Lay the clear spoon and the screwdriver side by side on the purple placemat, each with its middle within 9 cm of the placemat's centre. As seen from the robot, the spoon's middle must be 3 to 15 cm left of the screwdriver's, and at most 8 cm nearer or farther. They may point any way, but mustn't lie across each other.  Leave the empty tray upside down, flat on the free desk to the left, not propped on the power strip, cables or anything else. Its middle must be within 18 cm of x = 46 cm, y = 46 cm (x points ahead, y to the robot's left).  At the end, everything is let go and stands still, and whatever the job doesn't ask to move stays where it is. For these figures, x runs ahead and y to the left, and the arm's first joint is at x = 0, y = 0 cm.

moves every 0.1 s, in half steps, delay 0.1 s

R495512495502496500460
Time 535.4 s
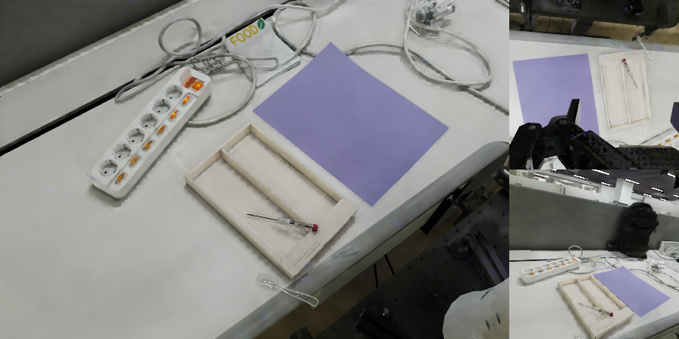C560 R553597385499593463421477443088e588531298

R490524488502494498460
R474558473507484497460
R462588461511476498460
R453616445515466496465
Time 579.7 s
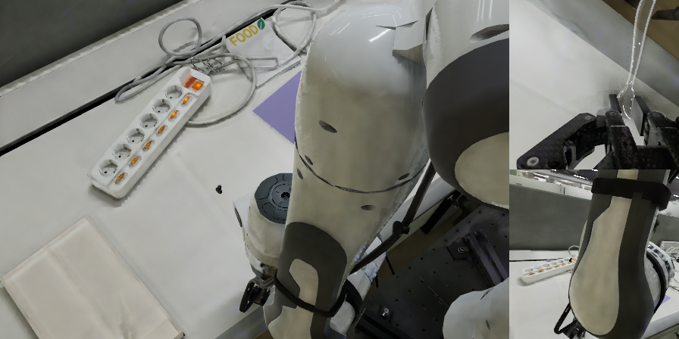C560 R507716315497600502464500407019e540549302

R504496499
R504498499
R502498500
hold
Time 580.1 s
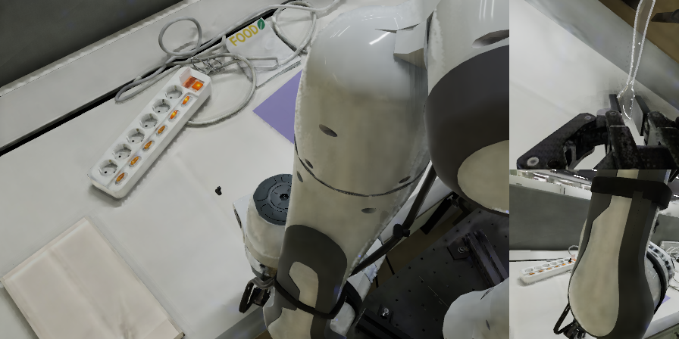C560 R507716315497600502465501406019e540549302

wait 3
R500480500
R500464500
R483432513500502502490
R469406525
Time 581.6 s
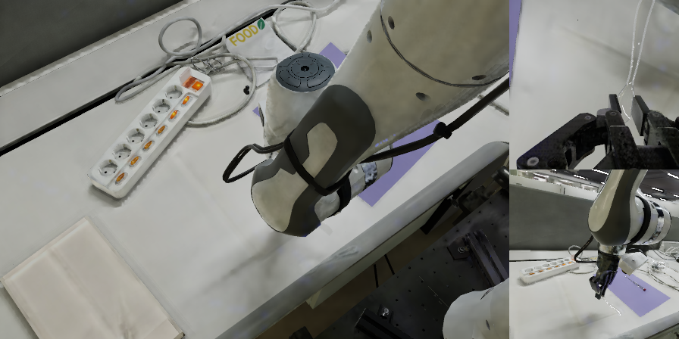C560 R518699352500600498448499415019e558539306

R558514670497522493490
R559518675497520491490
R561520675497520491490
R563522677497520491490e476552591
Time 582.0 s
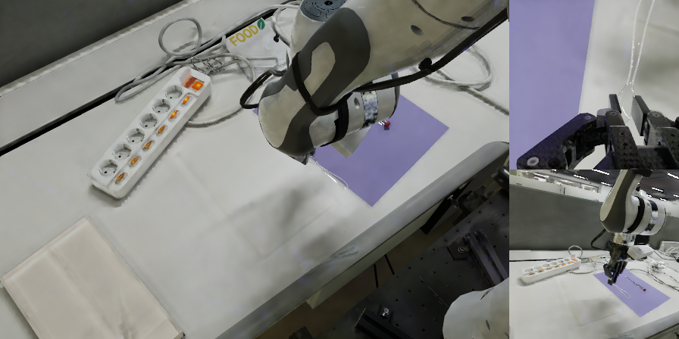C560 R526697372501600497439498421019e559541313

R557536662497518491490e474560595
R554550649497516491490
R539574618499508494490
R525592592499504494490
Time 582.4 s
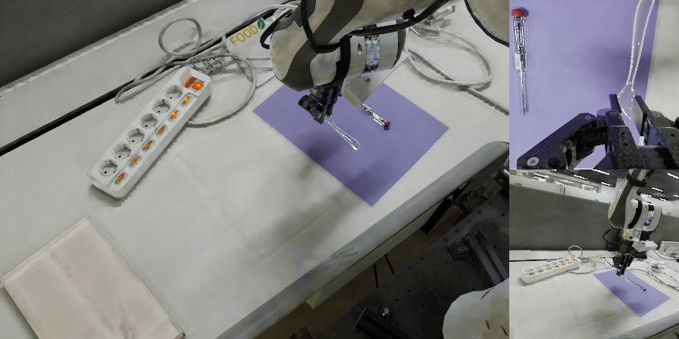C560 R535698394503600495431499428019e558546323

R512594561
R503588543
R499576532
R497564528
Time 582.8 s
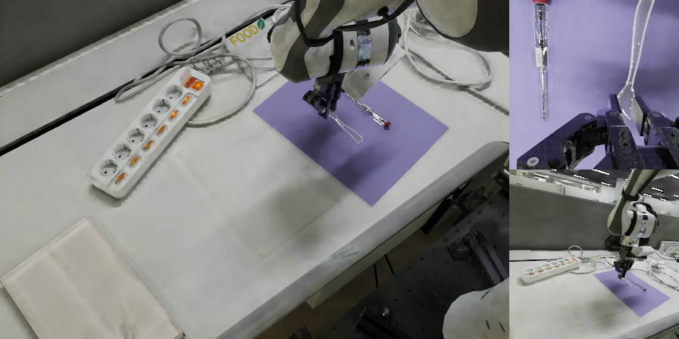C560 R538707401505600494430499429019e554553331

R498548526
R498538524
R498530522
R501528520
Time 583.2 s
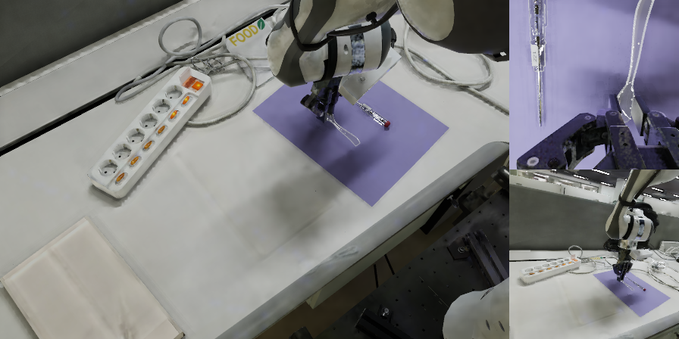C560 R538711402506600493430499428019e552557334

R501526518
R501526518
R502524514
R502518511
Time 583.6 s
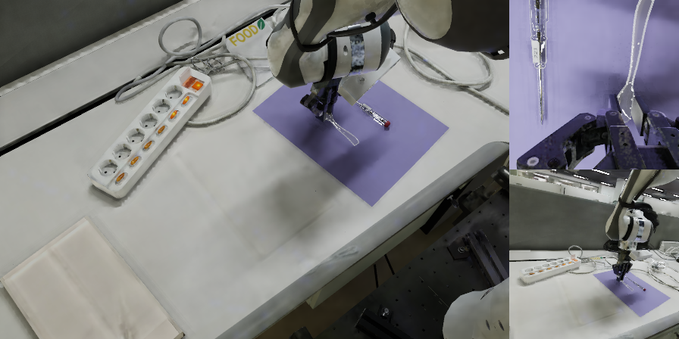C560 R538712403505600494430499428019e552557335

R501510506
R497502504
R498498502
R498496500
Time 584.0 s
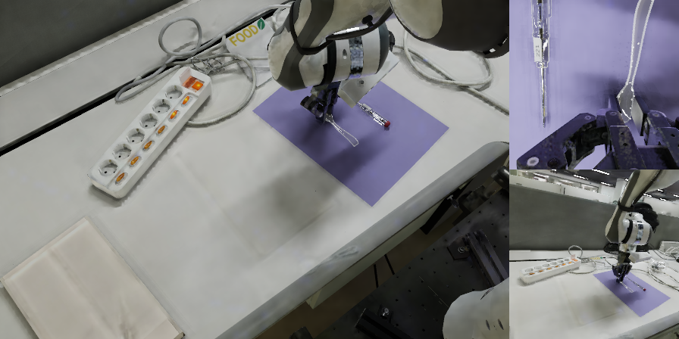C560 R538715404505600495430500428019e552559337

R500496498
R501496496
R501496496
R501496496
R501496496
R501496496
R501496496
R501496496
R501496496
R501496496
R501496496
R501498496
R503498494
R503498494
R503498496
hold
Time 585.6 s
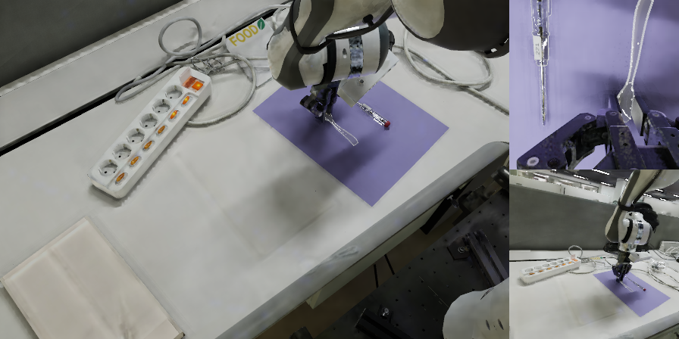C560 R538714404505600495430500428019e552559336

hold
hold
hold
R500500500500500500521
R500500500500500500521
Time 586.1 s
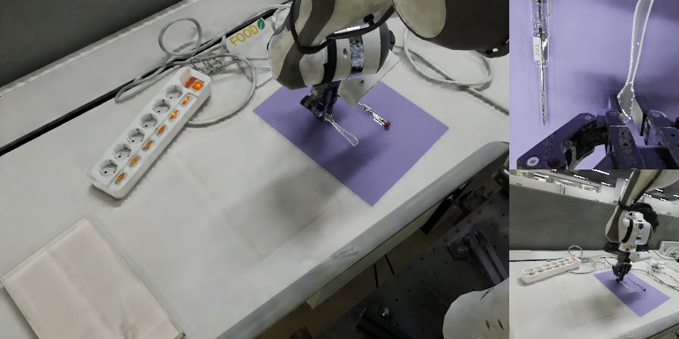C560 R538714404505600495430500428019e552559336

R500500500500500500521
R500498500500500500511
R500486500
R500472500
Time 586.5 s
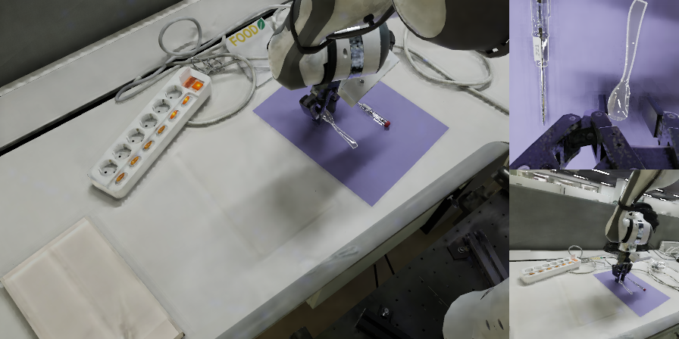C560 R538714404505600495430500428040e552558336

R503436496
R505402493
R510372479
R514354468
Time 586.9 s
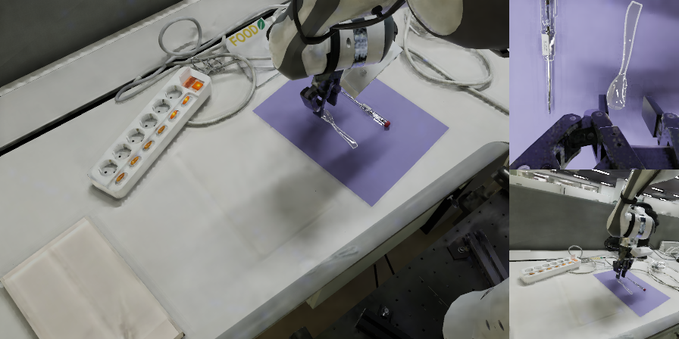C560 R538706405505600495431500428040e554554332

R518366456
R520382453
R517416458
R516444468
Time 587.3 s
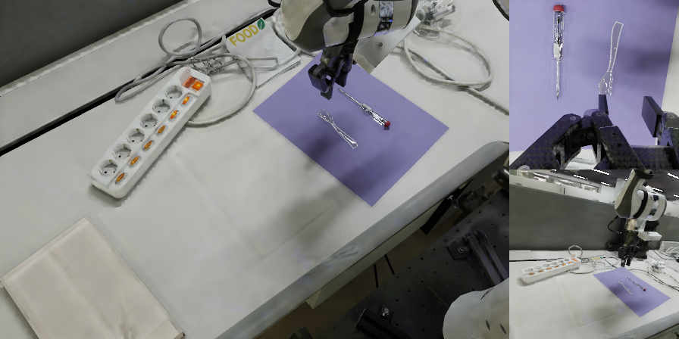C560 R539687401504600495432499427040e563543321

R509472481
R508488491
R506498499
R506500503501504496500
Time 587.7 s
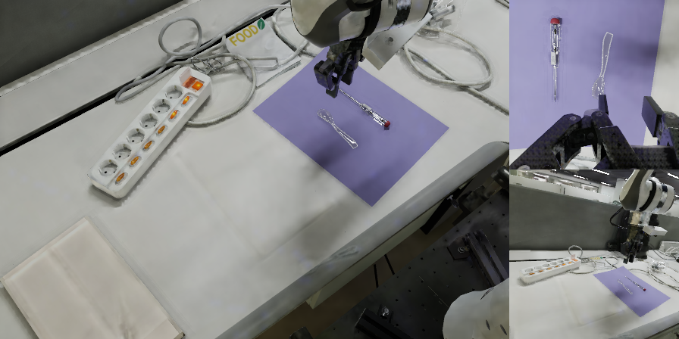C560 R540682397503600494432498427040e568539316

R503498507501504496500
R503498507503504496500
R501498506
R501498506
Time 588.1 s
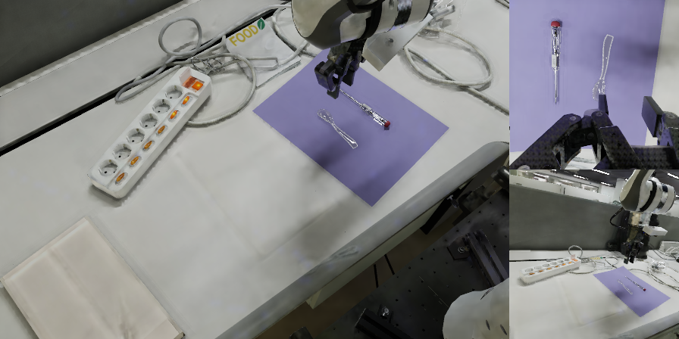C560 R541682397504600495431499428040e568539316

R499498506
R499498506
R499498506
R497498506
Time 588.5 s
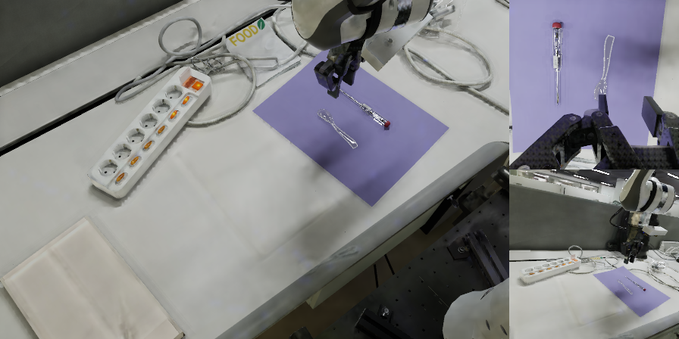C560 R541682397505600495430500428040e567539316

R497500504
hold
hold
hold
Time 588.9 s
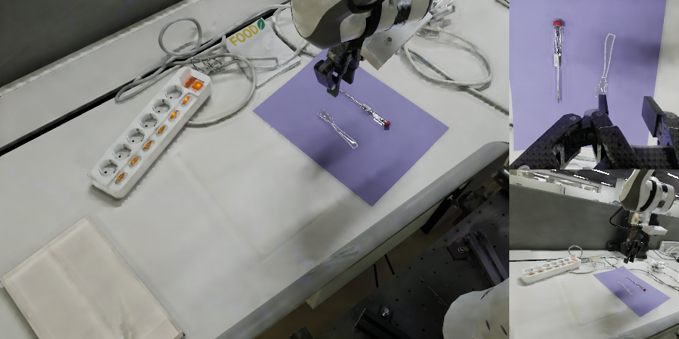C560 R541681397505600495430500428040e567539316

hold
hold
hold
hold
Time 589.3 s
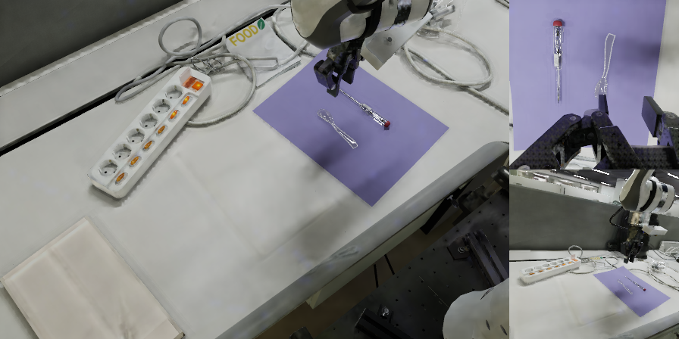C560 R541681397505600495430500428040e567539316

hold
hold
hold
hold
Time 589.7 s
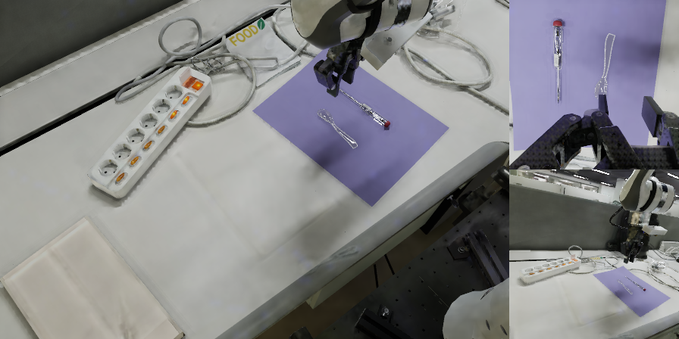C560 R541681397505600495430500428040e567539316

hold
hold
hold
hold
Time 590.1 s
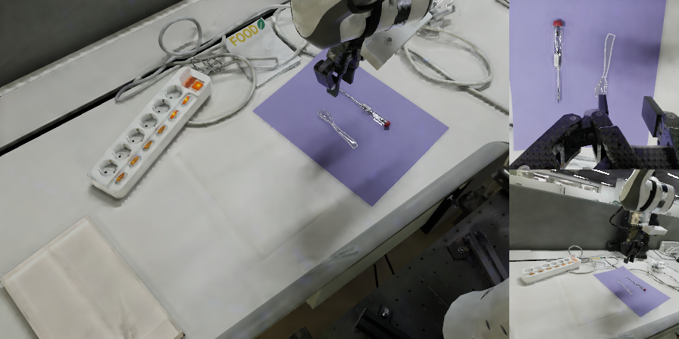C560 R541681397505600495430500428040e567539316

done
